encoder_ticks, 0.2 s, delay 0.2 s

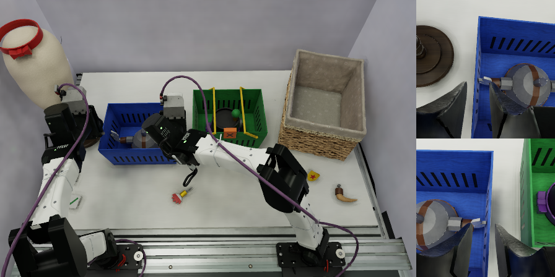R joints 59 121 101 -18 48 33, 377 111 168, 91 7 -42, 6 -100 -4, 26. L joints 13 68 48 -7 12 0, 372 357 196, 90 0 -44, 5 -99 9, 25. Camera -162 3 941, 53 0 -85, -1 -100 0
2720,3426,3194,1840,2597,2423,26,2200,2825,2598,1973,2189,2043,25

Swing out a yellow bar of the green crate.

2721,3398,3203,1823,2618,2438,26,2203,2817,2613,1945,2200,2040,26
